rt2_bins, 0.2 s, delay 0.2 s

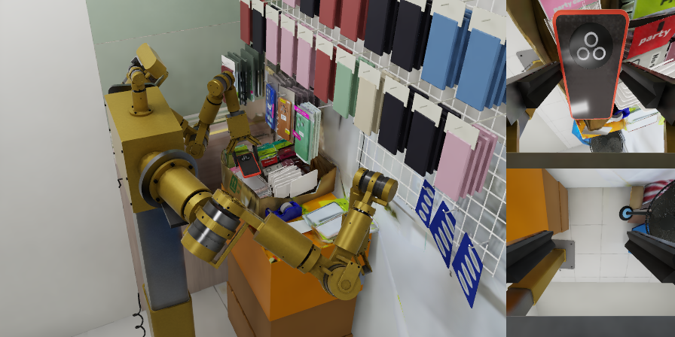R 448 -440 164, 4 2 -100, 6 -100 -2, 90. L 397 298 137, 15 -17 -97, 97 -15 18, 75. Camera -265 -1390 1348, 31 76 -56, 93 -38 0

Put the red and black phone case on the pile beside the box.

0 140 194 117 143 116 161 2 128 128 128 128 128 128 74
